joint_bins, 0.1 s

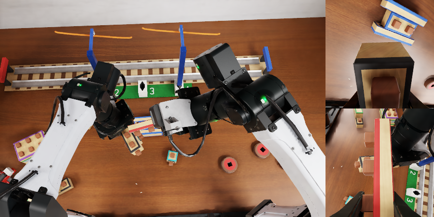R joints 33 86 101 -76 -34 -68, 225 9 332, 3 70 -72, 93 24 27, 26. L joints -17 92 77 -72 15 -46, 269 121 158, -2 -28 -96, 47 -85 24, 32. Camera 29 22 899, 37 -1 -93, -4 -100 0

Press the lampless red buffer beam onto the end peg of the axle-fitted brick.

134 128 125 128 128 126 0 128 128 128 128 128 127 0
